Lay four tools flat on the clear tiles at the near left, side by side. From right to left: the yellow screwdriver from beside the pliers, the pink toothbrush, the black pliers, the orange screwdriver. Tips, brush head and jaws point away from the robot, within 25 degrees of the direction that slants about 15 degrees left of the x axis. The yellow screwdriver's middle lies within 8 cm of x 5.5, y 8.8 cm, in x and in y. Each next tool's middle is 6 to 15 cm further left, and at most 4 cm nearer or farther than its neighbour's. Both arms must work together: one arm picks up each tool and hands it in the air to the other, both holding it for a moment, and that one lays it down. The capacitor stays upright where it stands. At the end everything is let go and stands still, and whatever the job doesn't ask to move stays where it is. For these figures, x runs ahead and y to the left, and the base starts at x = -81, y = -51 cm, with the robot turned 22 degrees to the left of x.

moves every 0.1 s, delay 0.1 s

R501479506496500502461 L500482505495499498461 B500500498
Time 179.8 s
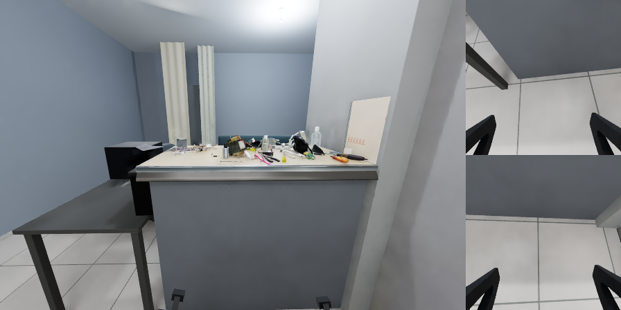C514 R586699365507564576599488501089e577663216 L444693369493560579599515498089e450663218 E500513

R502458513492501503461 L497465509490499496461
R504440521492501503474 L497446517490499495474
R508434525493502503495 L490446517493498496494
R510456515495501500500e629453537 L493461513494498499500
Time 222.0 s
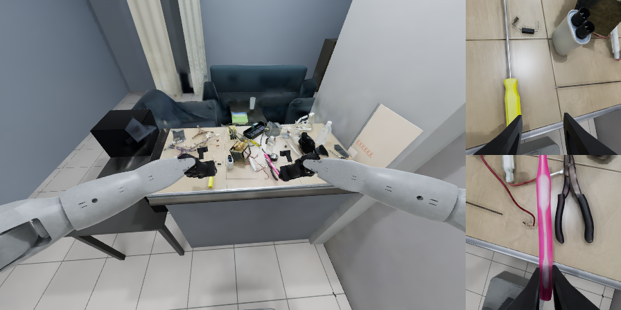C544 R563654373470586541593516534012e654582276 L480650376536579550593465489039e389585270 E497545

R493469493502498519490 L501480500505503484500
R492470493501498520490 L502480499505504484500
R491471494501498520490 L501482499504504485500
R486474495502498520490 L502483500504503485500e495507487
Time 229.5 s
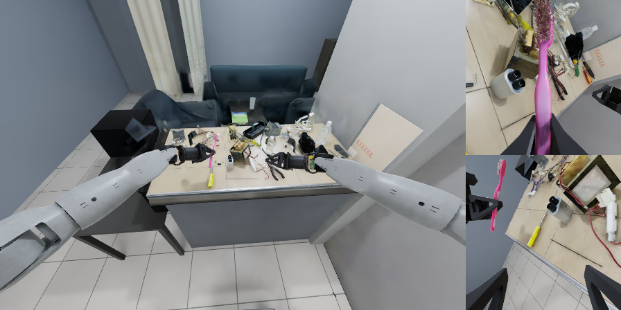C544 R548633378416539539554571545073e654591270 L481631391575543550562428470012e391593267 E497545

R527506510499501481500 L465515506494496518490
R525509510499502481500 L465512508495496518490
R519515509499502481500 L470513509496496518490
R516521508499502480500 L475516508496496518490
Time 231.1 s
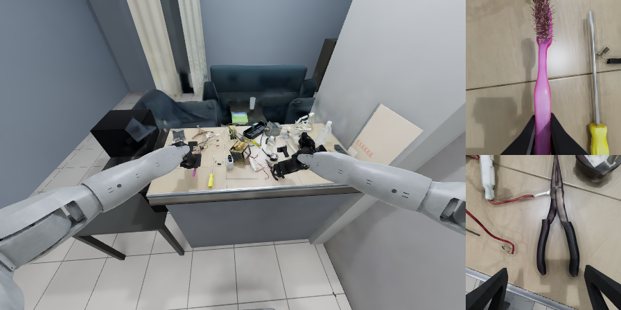C544 R566661386475588539592509539073e646586283 L455663395510590542599492494012e399589279 E497545

R501506503500501496500 L499504502499499504490
R500507501499500496500e495490510 L499498506501499503490
R501507500499500496500e496488510 L500502504500499503490
R502501504500500496500 L500507501499499503490
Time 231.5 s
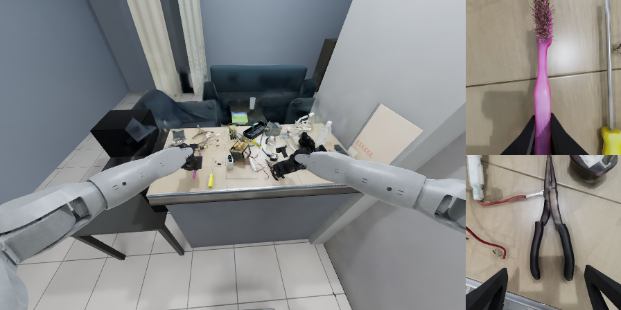C544 R566664386480590539592504538073e644585285 L455666395505591541600497496012e401588282 E497545

R501495508 L501505500e503495506
R500496505 L502503499e501494504
hold
L500494504
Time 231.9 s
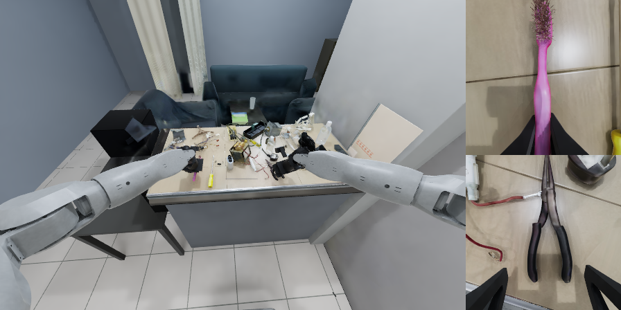C544 R566664387482590540592502538073e644583287 L454669394502592539600500496012e402587283 E497545

L500496504
hold
hold
hold
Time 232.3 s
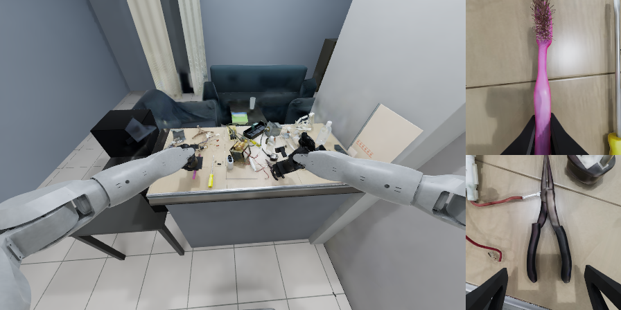C544 R567664387482590540592501538073e644583287 L454667396502592540600499497012e402587283 E497545

hold
hold
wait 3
R501511502 L500504500
R501522504500498500500 L500508500
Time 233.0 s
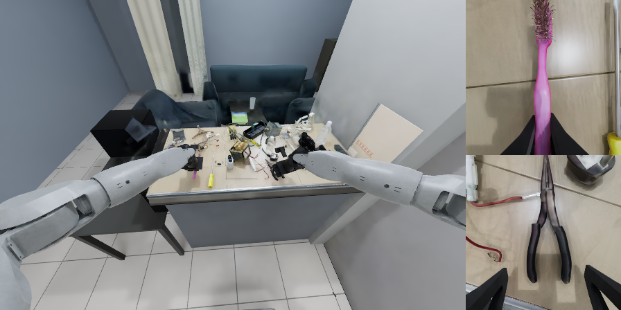C544 R567664388483590540593501538073e643584287 L454668395502592540600499496012e402587283 E497545

R500525503 L500510499
R499524499499498500500 L500509499
R498515499 L500508498
R498508501 L500506499
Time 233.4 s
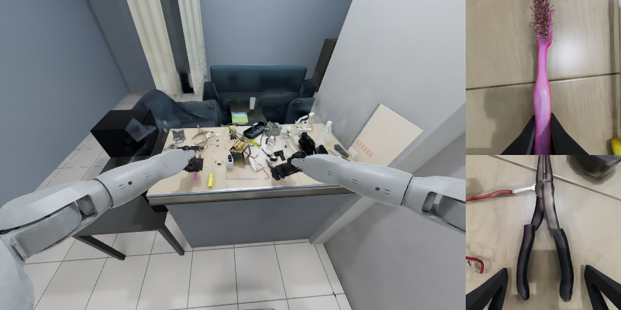C544 R567672389482590539592500540073e641586288 L455670396502592540600499496012e403588283 E497545

R499505500 L500504500
R499503500 L500503500
R499503499 L499503500
R499503500 L500503499
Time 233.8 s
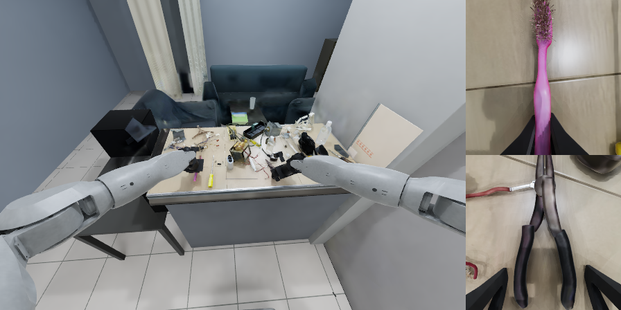C544 R567674389482590539592500540073e640587288 L455672396502591540600499496012e404588284 E497545

R499502500500500501460 L499502499500500501518
R499501500500500500460 L499501499500500501518
R499501499500500500460 L499500500500500500516
R499501499500500500460
